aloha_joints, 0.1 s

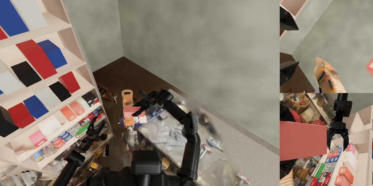R joints 72 -163 -84 -63 -76 29 72, 486 112 311, -33 76 -56, 94 24 -23, 65. L joints 57 53 43 -130 11 -6 4, 448 389 236, 98 -20 -2, -14 -61 -78, 69. Camera -62 17 1206, 65 4 -76, 7 -100 1
[0.995, 0.923, 0.759, -2.265, 0.184, -0.098, 0.075, 0.67, 1.258, -2.838, -1.461, -1.094, -1.318, 0.506, 1.251, 0.63]

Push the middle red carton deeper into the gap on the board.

[1.017, 0.938, 0.815, -2.284, 0.151, -0.135, 0.014, 0.68, 1.256, -2.835, -1.463, -1.096, -1.320, 0.506, 1.250, 0.24]
